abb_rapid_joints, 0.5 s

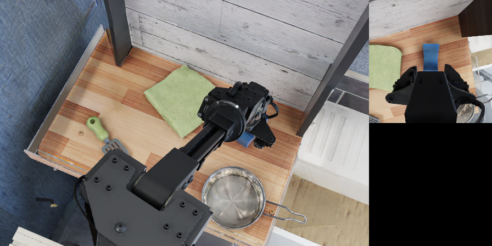R joints -8 20 20 -1 38 5, 347 -47 49, 14 -4 -99, -22 -98 1, 49. Camera 65 -77 770, 32 16 -93, 44 -90 0
MoveAbsJ [-7.5,20.2,19.8,-0.6,38.3,5.4], vmax, fine, tool0;
g_MoveTo 49.4;

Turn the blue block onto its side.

MoveAbsJ [-7.6,24.6,20.4,-0.6,33.3,5.1], vmax, fine, tool0;
